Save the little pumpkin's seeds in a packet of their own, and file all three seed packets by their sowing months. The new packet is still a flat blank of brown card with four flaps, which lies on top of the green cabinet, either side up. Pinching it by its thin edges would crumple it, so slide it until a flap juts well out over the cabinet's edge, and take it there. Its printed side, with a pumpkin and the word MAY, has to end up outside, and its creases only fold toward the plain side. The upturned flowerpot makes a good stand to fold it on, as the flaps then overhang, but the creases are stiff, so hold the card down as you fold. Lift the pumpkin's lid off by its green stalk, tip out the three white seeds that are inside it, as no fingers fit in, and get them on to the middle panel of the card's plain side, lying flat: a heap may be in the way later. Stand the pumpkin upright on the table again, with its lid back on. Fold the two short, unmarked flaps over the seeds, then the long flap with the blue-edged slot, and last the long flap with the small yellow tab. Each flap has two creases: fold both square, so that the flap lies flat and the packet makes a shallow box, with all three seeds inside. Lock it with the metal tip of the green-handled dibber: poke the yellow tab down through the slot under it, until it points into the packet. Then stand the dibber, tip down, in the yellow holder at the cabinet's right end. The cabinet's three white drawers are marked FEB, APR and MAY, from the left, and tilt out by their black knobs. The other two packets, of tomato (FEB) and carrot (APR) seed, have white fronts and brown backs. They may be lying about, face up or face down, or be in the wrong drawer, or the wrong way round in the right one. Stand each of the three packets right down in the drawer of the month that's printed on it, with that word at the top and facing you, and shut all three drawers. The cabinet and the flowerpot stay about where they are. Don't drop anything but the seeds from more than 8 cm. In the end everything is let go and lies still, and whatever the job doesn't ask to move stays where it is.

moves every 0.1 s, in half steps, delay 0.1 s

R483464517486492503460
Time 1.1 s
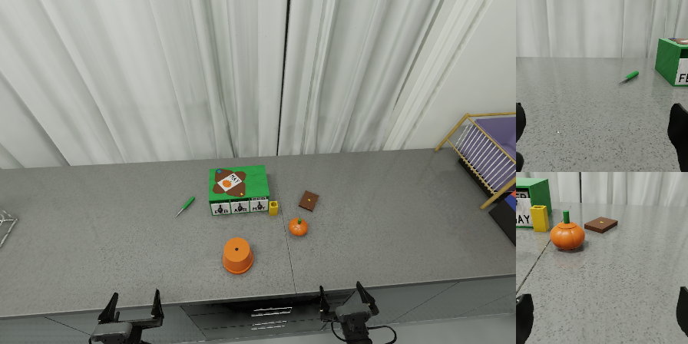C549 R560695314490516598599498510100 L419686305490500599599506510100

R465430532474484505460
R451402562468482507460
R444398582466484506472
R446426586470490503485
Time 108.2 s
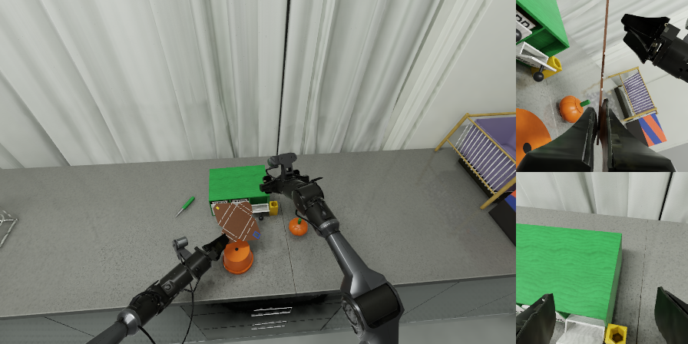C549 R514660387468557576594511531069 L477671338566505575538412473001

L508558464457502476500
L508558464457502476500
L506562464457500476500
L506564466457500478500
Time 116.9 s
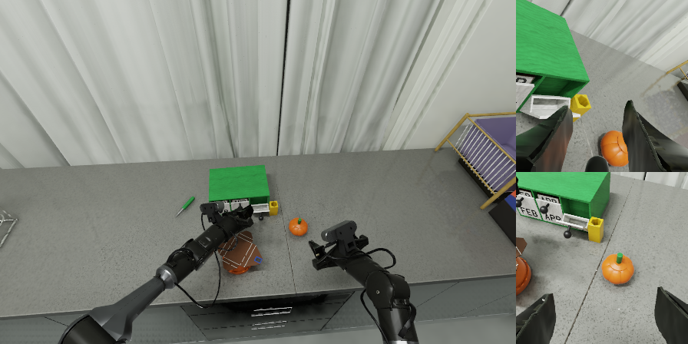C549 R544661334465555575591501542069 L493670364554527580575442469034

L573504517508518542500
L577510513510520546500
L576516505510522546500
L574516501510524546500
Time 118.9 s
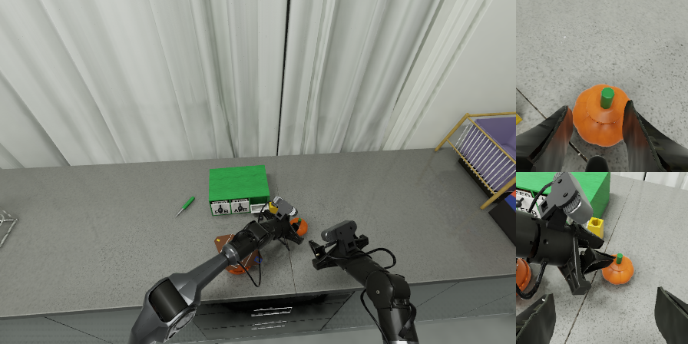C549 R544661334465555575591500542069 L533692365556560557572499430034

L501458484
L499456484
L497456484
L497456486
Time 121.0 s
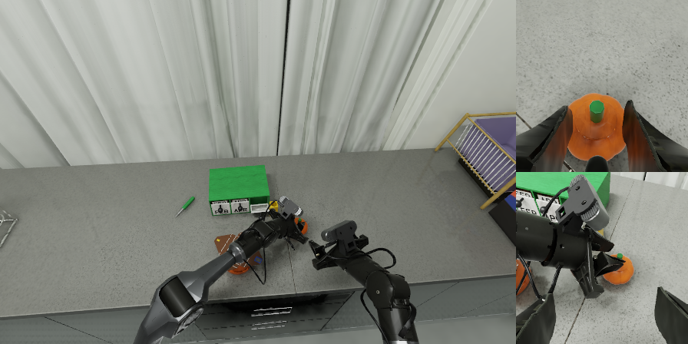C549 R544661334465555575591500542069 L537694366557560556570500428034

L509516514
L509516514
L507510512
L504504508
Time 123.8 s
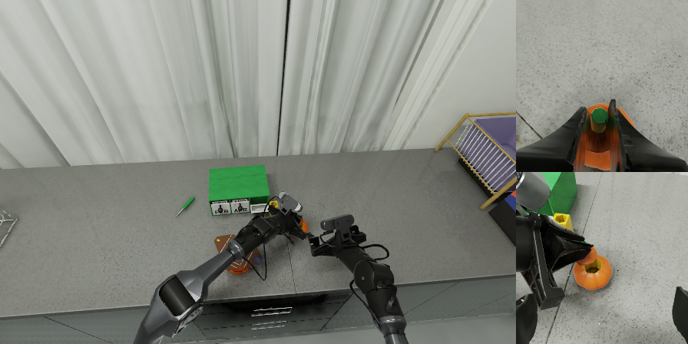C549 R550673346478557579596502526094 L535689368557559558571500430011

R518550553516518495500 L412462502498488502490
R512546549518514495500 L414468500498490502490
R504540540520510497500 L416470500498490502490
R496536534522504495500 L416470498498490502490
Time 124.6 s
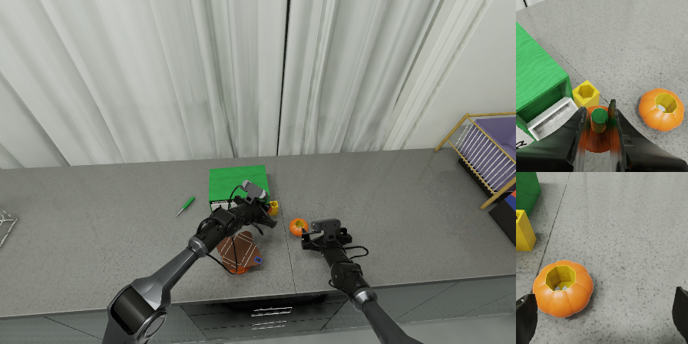C549 R551693359488549587599500514094 L508675370549558565579500439011

R460514502528486503500 L418482496494492504490
R448510494528482505500 L418484496494492504490
R444504490528478509500 L424488497494492504490
R456494490524482507500 L446498498494494502490
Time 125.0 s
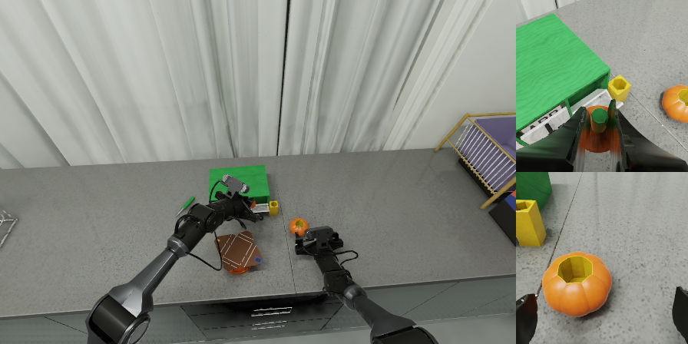C549 R545701360483541590598502518094 L494668371546558568583501444011

R474482493518488503500 L456502496494494502490
R486474493514492501500 L462506496492496502490
R490474494512494499500 L464508496492496504490
R492474494512494499500 L468508497492498504490
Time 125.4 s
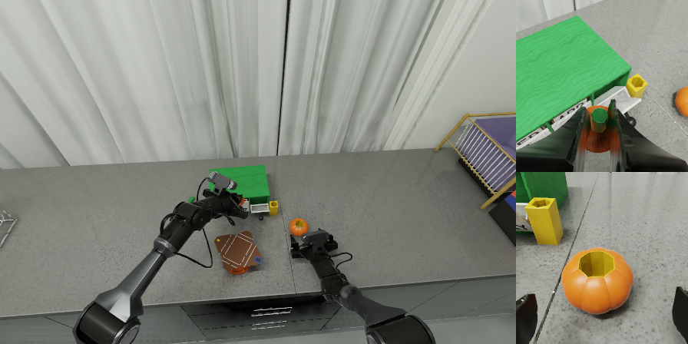C549 R541702359479538590598503522094 L486665371543558569585501447011

R492474496512494499500 L474510497492498502490
R494474496512494499500 L480512497492498502490
R496476496512496501500 L484512497494498502490
R498480496508498500500 L484514497494498502490
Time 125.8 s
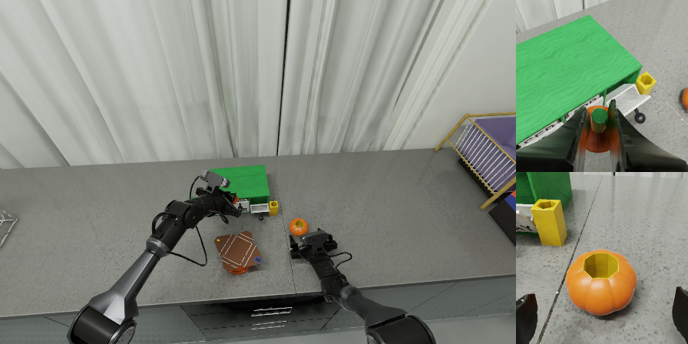C549 R541701359477536591597502524094 L481663371542558570585501448011

R500486498 L484514499494498502490
R500492500 L484516499492498502490
L492518498492500502490
L498520498492500502490
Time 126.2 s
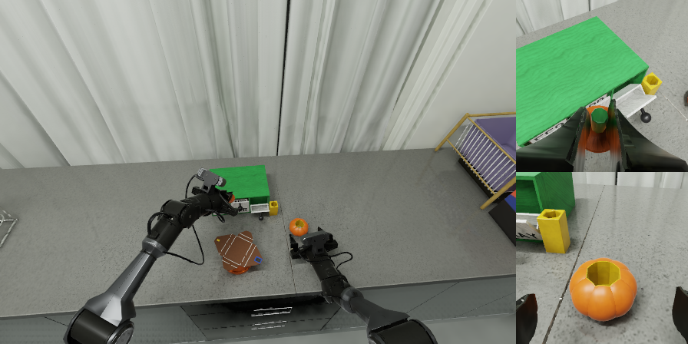C549 R540699358476533591597502524094 L479662371541558570586501449011

L500518498492500500490
L502518498492500500490
L502518498494500500490
L502518498494500500490
L502516498494500500490
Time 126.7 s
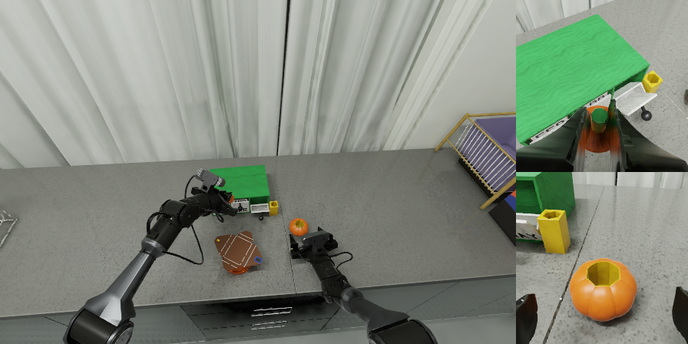C549 R540699358476533591597502524094 L478662371541559570586501449011

L500516498
L500514500
L500512502
L500508502
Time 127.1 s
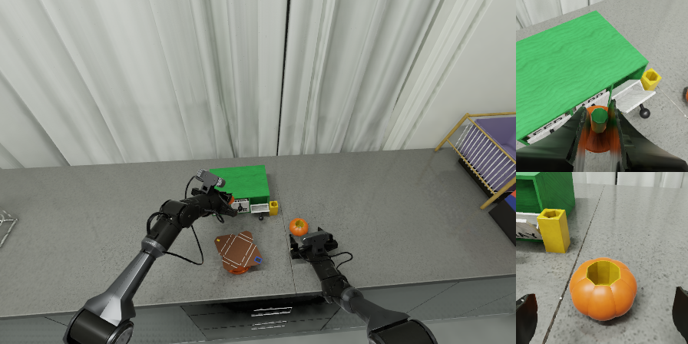C549 R540699358476533591597502524094 L478663371541560569586500449011

L500508502
L500506502
hold
hold
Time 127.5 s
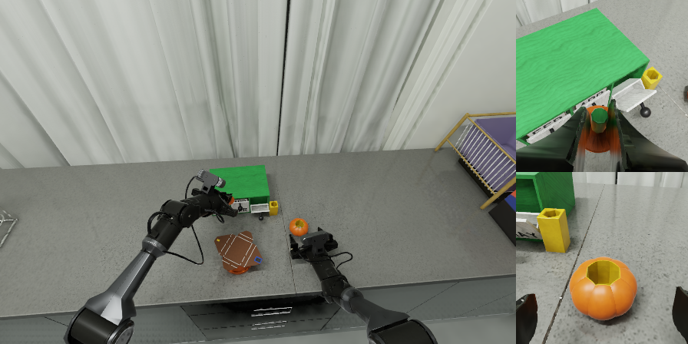C549 R540699358476533591597502524094 L478664371541560569586500449011

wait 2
R497516520
R492528534
R494528534
R495524532
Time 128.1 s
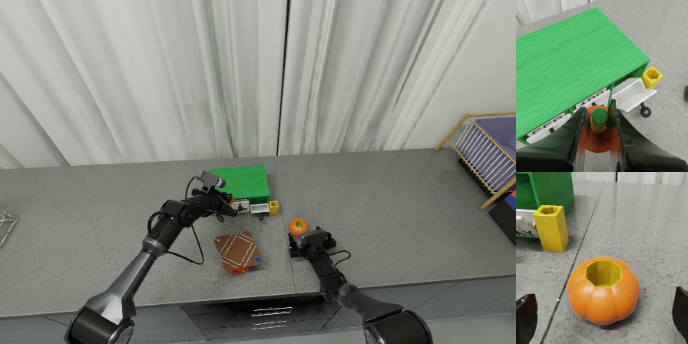C549 R540702361477534591597502524094 L478664371541560569586499449011

R495520530
R495520528
R497514520
R497510516
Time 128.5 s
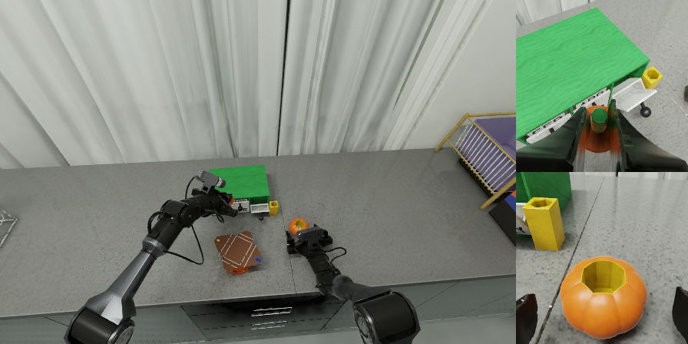C549 R539706365477534591597501524094 L478664371541560569586499449011

R497508516
R497508518
R497508518
R497508516
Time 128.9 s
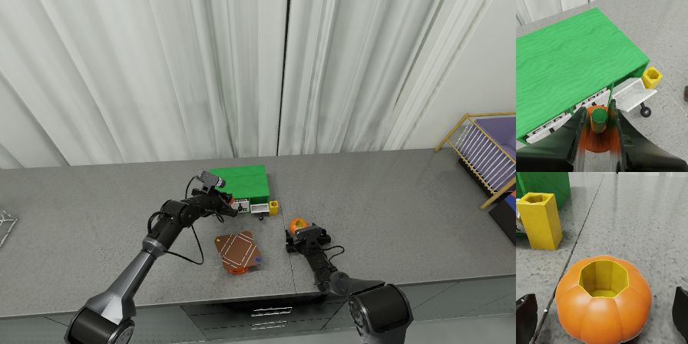C549 R538708368477534591597501524094 L478664371541560569586499449011

R497506514
R498502510
R500498506
R500496504
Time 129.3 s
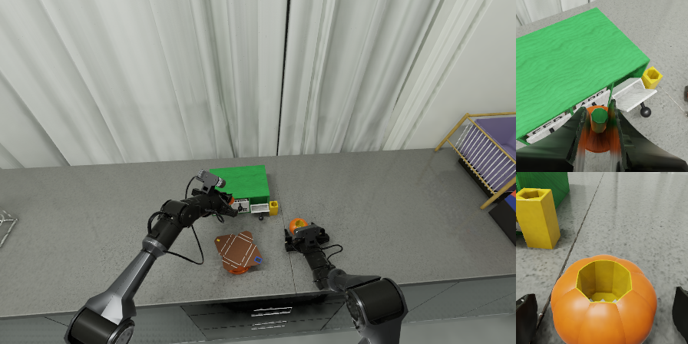C549 R538710369477535591597501524094 L478664371541560569586499449011

R500494504
R500496504
R500496502
hold
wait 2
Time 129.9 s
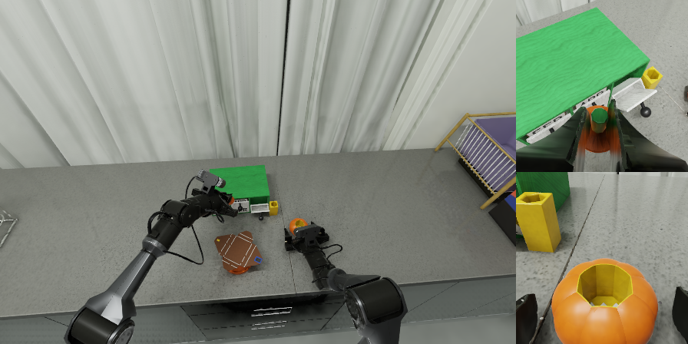C549 R538709369477533591597502524094 L478664371541560569586499449011

hold
hold
R502502500502500500461 L475492485500498500490
R500500500502500500461 L449486472502494500490
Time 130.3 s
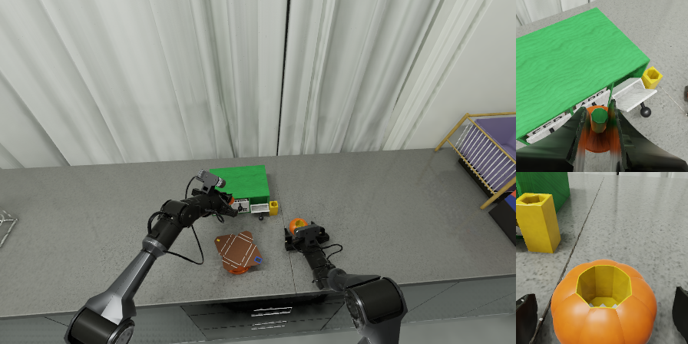C549 R538709370477533591597502524087 L478664371541560569586499449011

R500500500500500500475 L432478461502492500490
R500502498500500500487 L428468457504490498490
R500502498500500500487 L426468457504490498490
R500502498500500500487 L430474457504490500490
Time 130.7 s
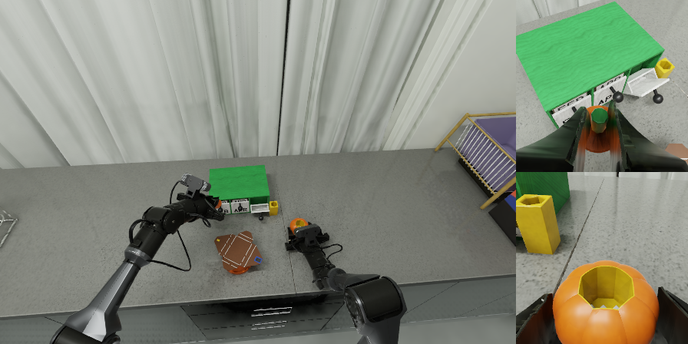C549 R538709370476532592597501524070 L467661366537560571589499454011

L430478457504490500490
L428478457502490500490
L430480459502492498490
L457490472
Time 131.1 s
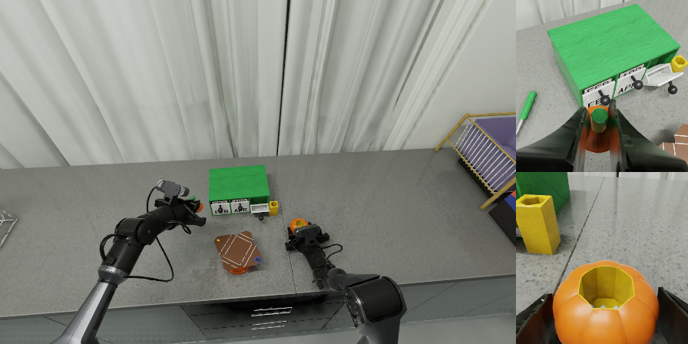C549 R538709370476532592597501524070 L454657359532558575592500460011

L483498485
R500472498 L500506496
R500442498 L502508498
R498418502506498502490 L502508500
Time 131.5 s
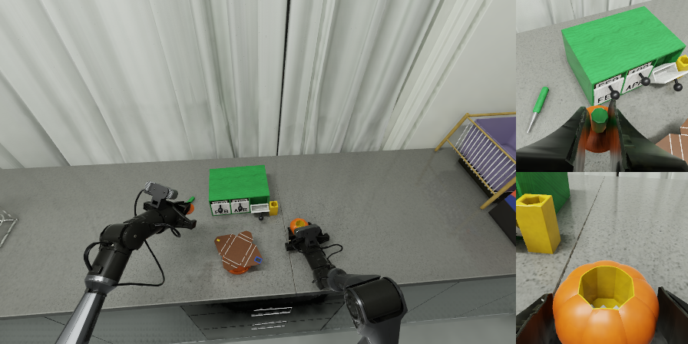C549 R538708369477533591597501524070 L450655356532557576592500461011

R496398510514498505490 L504508500
R493396514520498505490 L502506500
R470410507516488499490 L502506500
R444424498512478493490 L502504500
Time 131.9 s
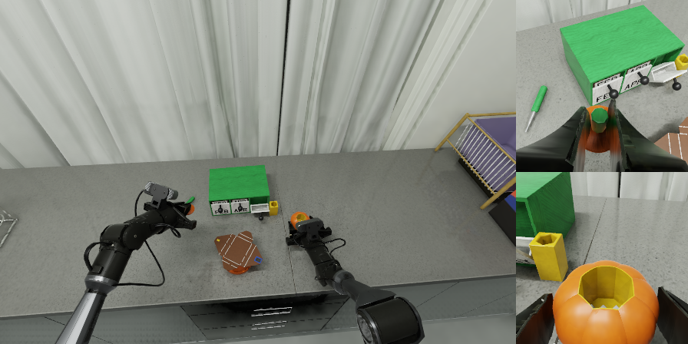C549 R537696370475529592597502526070 L450655356532557576592500461011

R432438493511474488490 L500504500
R420450488509470484490
R415456484507466480490
R433462487505472484490
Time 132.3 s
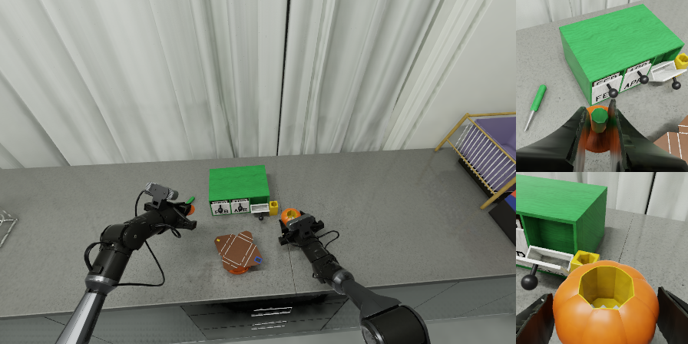C549 R527690368463529588592494540070 L450655356532557575592499461011

R431464483505472482490
R423466479505470478490
R439468483505476484490
R441468479507476478490
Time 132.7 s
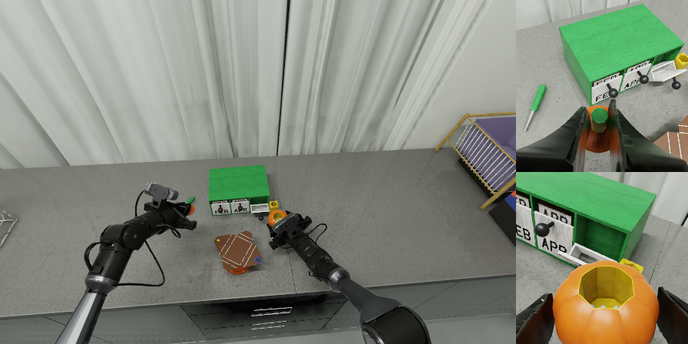C549 R515689365452534581582484555070 L450655356532557575592499461011

R441466477509476474490
R439460475514476467490
R441454477516476463490
R449450478520478459490
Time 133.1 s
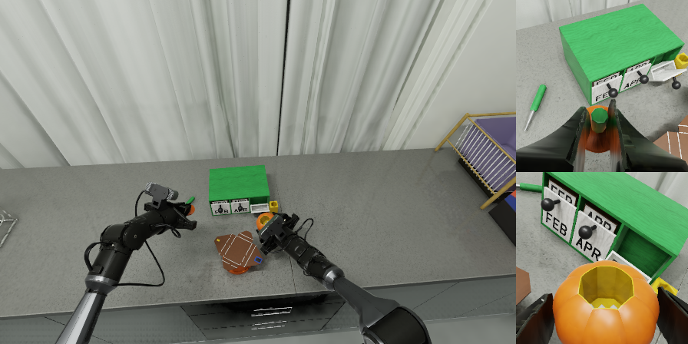C549 R505687361447541574569470566070 L450655356532557575592499461011

R455448476522480459490
R459448474524480459490
R461446472524480459490
R465448468524482459490
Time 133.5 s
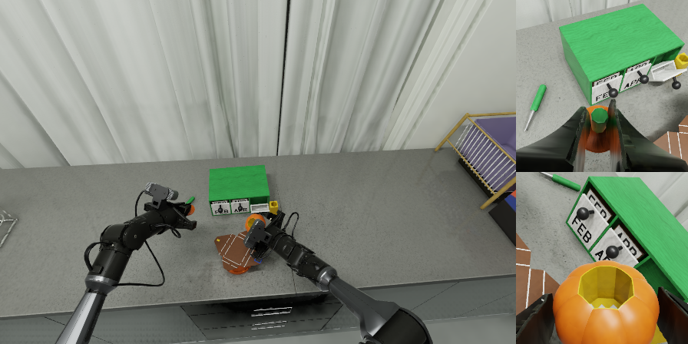C549 R496683357446546570549449571070 L450655356532557575592499461011

R469448467522482459490
R479464467520484457490
R485482467518484455490
R499506476514486459490
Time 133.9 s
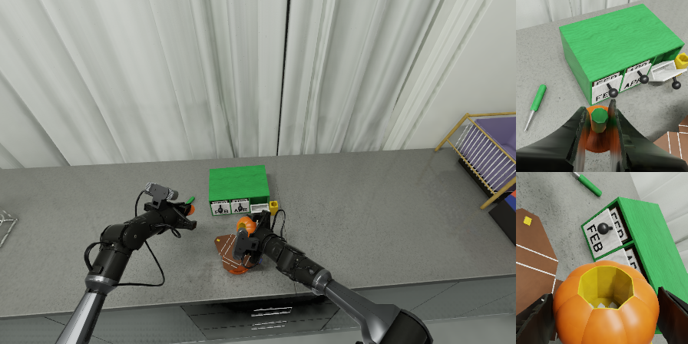C549 R490679351448551568525433570070 L450655356532557575592499461011

R509518488514486463490
R512516497511490470490
R508514498515486469490
R506512500520482465490
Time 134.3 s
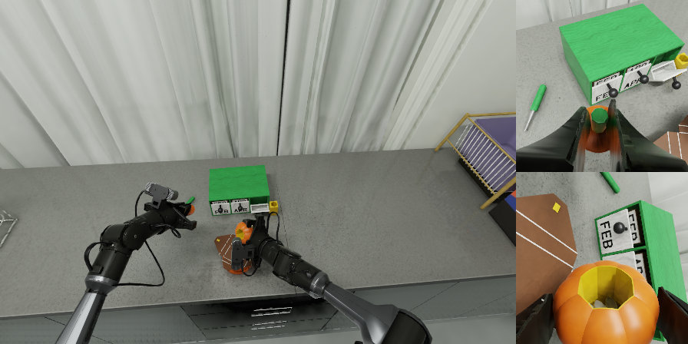C549 R489681348451555567507425566070 L450655356532557575592499461011

R504510504524478459490
R504508504526476459490
R502504504526476459490
R502502504528474459490
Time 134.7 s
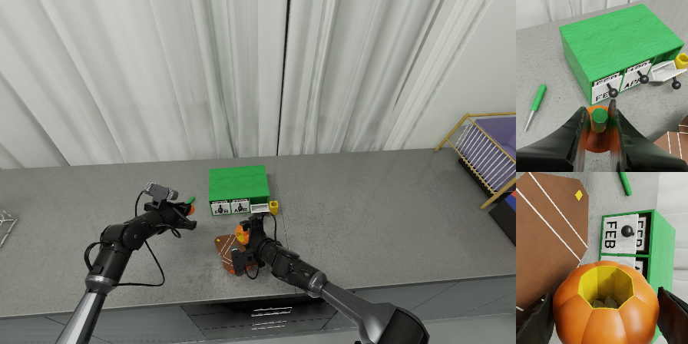C549 R489683349452556567483419556070 L450655356532557575592499461011

R500500502528474461490
R498496502528474461490
R498496502528474461490
R496496502528474461490
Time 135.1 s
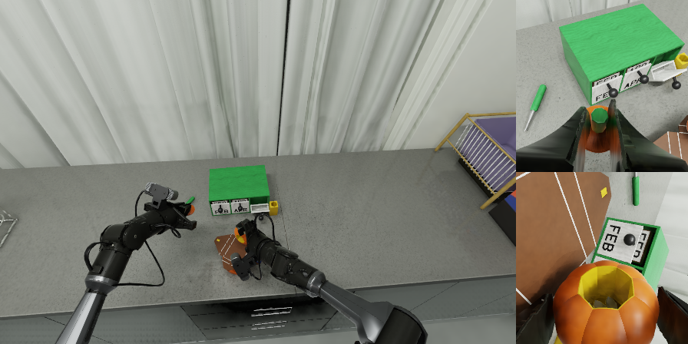C549 R488684349452556567459418539070 L450655356532557575592499461011

R496494502528474461490
R496494502528474461490
R498494502530476461490
R498496502530476461490
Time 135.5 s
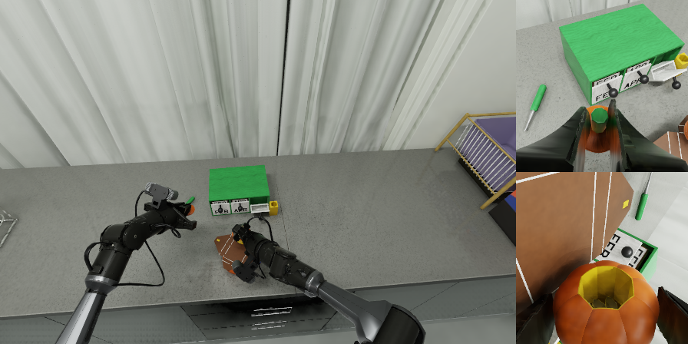C549 R487685348451556567439423519070 L450655356532557575592499461011

R500496502530476461490
R500496502528474459490
R500496500528474459490
R500496500528474459490
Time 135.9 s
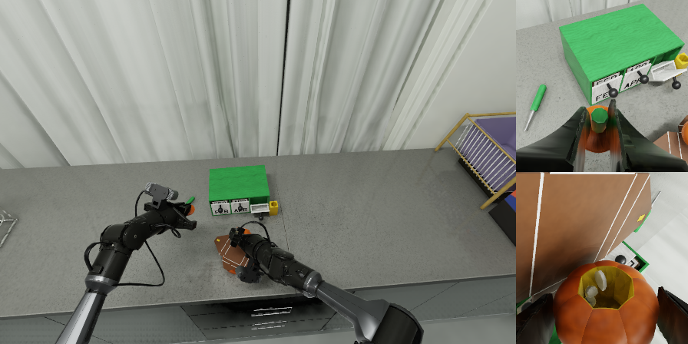C549 R486685347450555567424435497070 L450655356532557575592499461011

R500494500528476461490
R500494502528476461490
R502494502521486473490
R504494504513494483490
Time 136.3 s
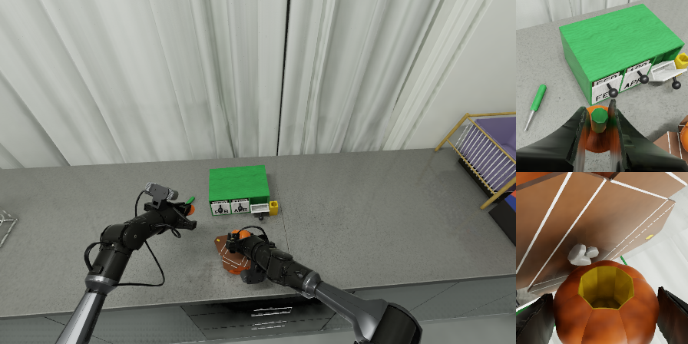C549 R485686346449555566416452476070 L450655356532557575592499461011

R506494506506502490490
R508494506504504494490
R508492506502504494490
R510492506502504494490
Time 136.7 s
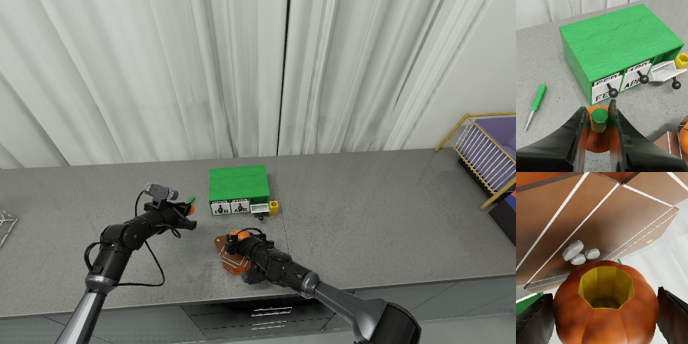C549 R484686346449555566415455472070 L450655356532557575592499461011

R510494506502504494490
R508496504
R504496502
R502496500
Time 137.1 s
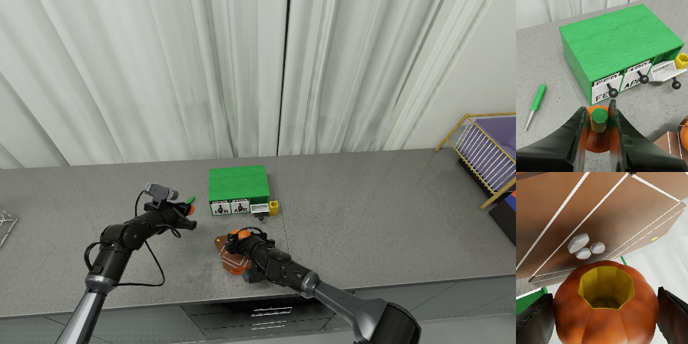C549 R485686347452556567414457473070 L450655356532557575592499461011

hold
hold
hold
R502492502493508512490
R504486502485518523490
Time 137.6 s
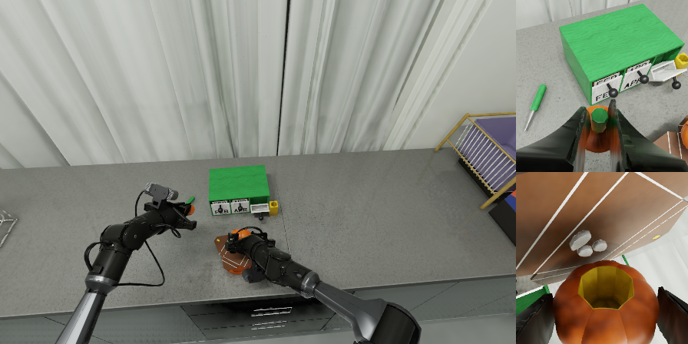C549 R485685347452556568413457474070 L450655356532557575592499461011

R506480502479524533490
R508476504474528537490
R510474504474528537490
R512472507474530537490
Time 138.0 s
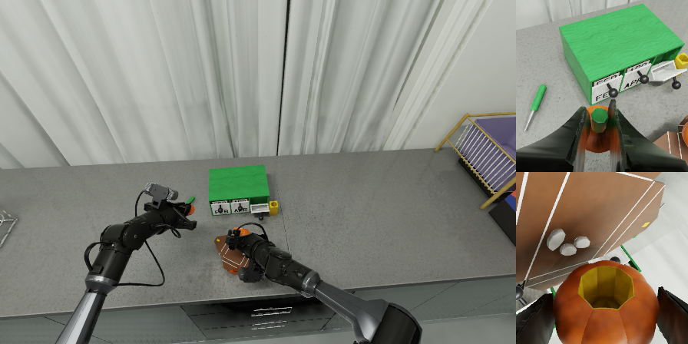C549 R485684347452556567418443489070 L450655356532557575592499461011

R512474507474530539490
R512476509474530541490
R512482511476528543490
R509486512476524543490
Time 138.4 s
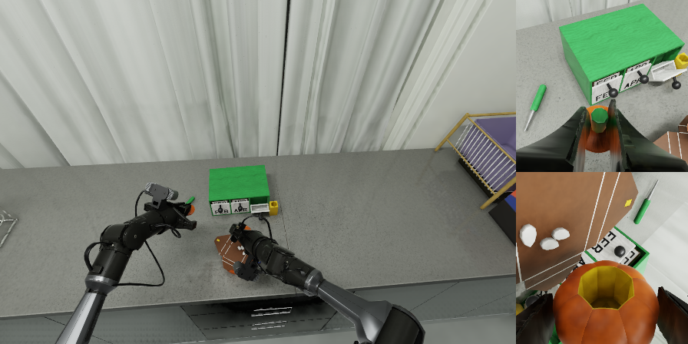C549 R487681348453557567430429511070 L450655356532557575592499461011

R509490516478524545490
R509494516478522547490
R511494519480522549490
R513494521482522549490
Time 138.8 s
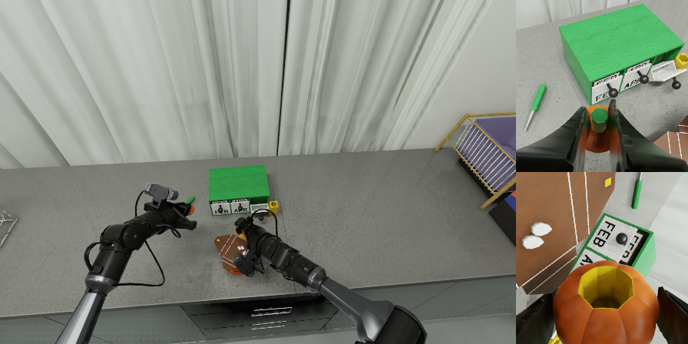C549 R489681351452556567449420530070 L450655356532557575592499461011

R515490523484524549490
R515488523484524551490
R515486521486522549490
R515486521488520546490
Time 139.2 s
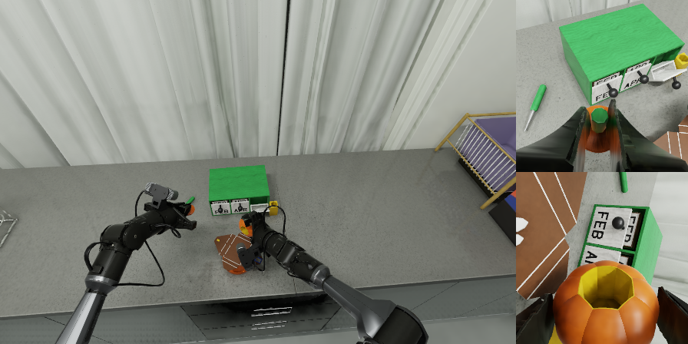C549 R492682355450552569473415545070 L450655356532557575592499461011

R515488517488518544490
R515490515486518543490
R515490515486518543490
R515488515488518544490
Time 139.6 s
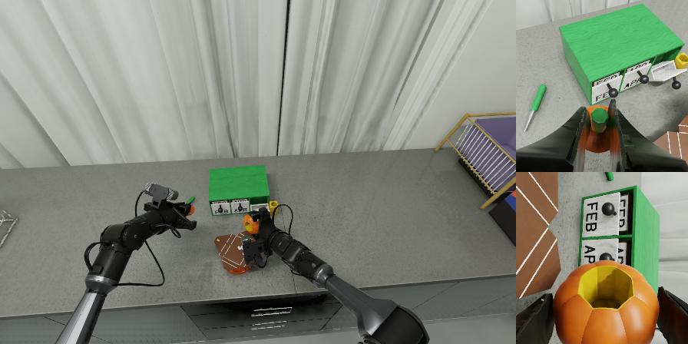C549 R496683358449549571493416553070 L450655356532557575592499461011

R517488517488518546490
R521490519486520547490
R523492519484522551490
R525498519484522551490
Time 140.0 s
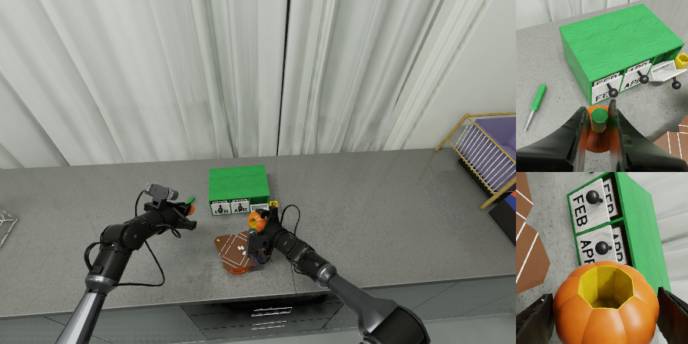C549 R499683360449545573516421560070 L450655356532557575592499461011

R527502519484522551490
R529506519484522551490
R533512519482524553490
R535516520482524553490
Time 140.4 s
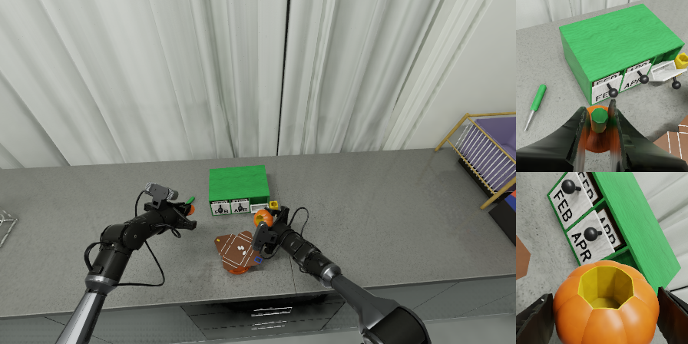C549 R505685363449542575539433563070 L450655356532557575592499461011

R539520520482526551490
R541520522484528551490
R547520522486530549490
R553518522486534549490
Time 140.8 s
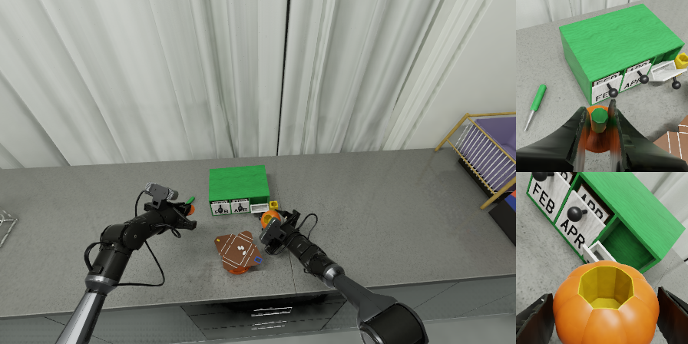C549 R511690365452540578561451563070 L450655356532557575592499461011

R559518521488536550490
R565516521490536550490
R569516519494538548490
R573516519496538546490
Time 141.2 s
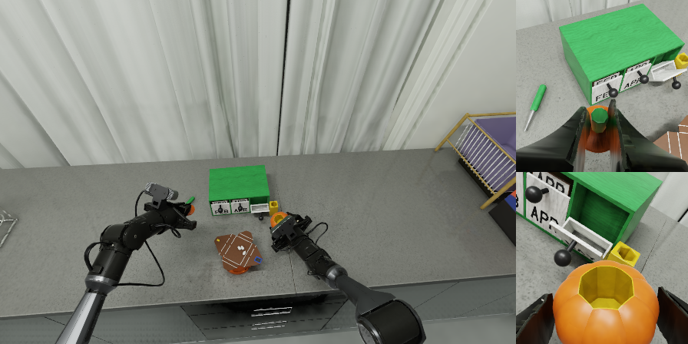C549 R520696367459539583580472553070 L450655356532557575592499461011

R577516515498540544490
R577516513498540542490
R558506511503530532490
R544512510505522524490
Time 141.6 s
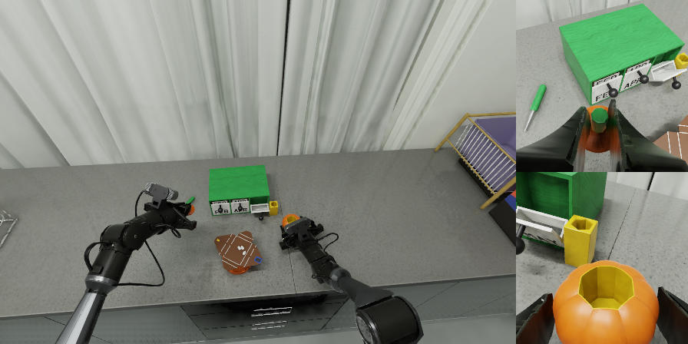C549 R531700368469537587593491537070 L450655356532557575592499461011

R534516510507518518490
R532520507507516516490
R530516505507514514490
R526506505507512512490
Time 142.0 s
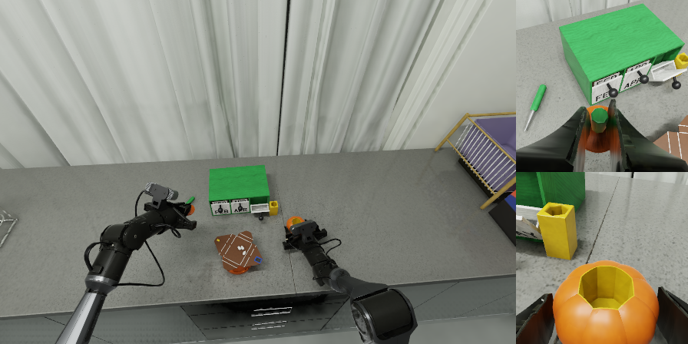C549 R535705369473537589595498530070 L450655356532557575592499461011

R520502505510510510490
R516502505510508508490
R516504505510508506490
R514506505508508506490
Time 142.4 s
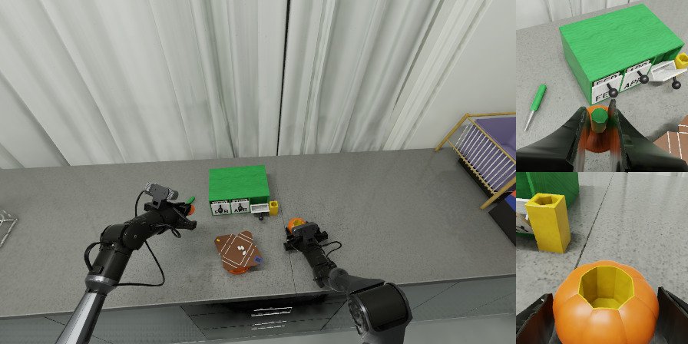C549 R536708369474536589596500528070 L450655356532557575592499461011

R514506505508506506490
R514502503508506506490
R514500501508506504490
R514500499506506504490
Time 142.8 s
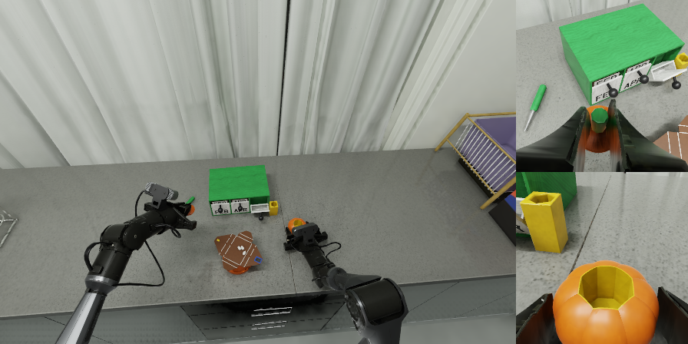C549 R536709370474535590596501527070 L450655356532557575592499461011

R514500499504506504490
R514500499504506504490
R514500499504506504490
R512500499504504502490
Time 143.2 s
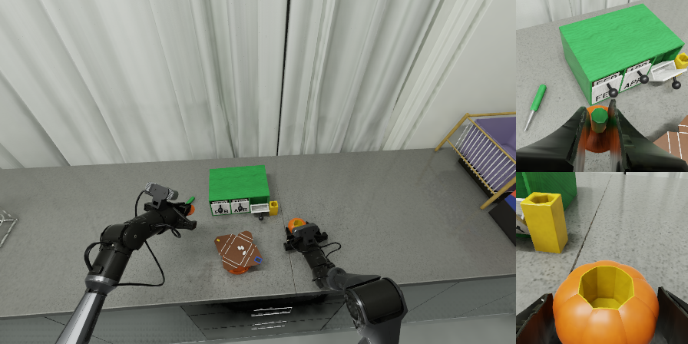C549 R536709370474534591596501527070 L450655356532557575592499461011

R510500500
R506500500
hold
hold
